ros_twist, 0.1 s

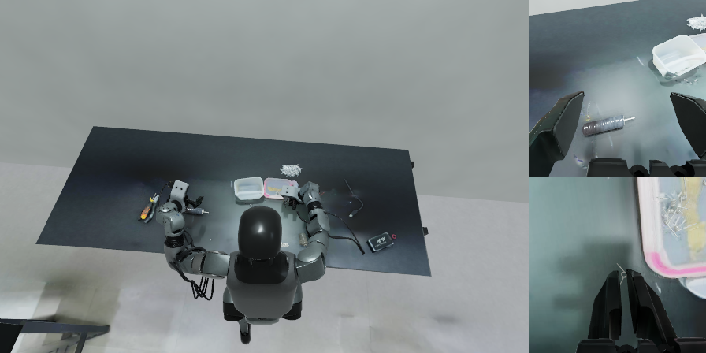R 345 -115 15, 4 40 -91, 98 -18 -4, 6. L 290 285 190, 75 -30 -60, -34 -94 4, 82. Camera -183 3 1197, 49 0 -87, 3 -100 2

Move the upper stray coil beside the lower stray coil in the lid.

right_twist: {linear: {x: 0.036, y: 0.005, z: 0.053}, angular: {x: 0.23, y: -0.14, z: -0.73}}
right_gripper: {position: 0.002}
left_twist: {linear: {x: 0.000, y: 0.000, z: 0.000}, angular: {x: 0.00, y: 0.00, z: 0.00}}
left_gripper: {position: 0.082}
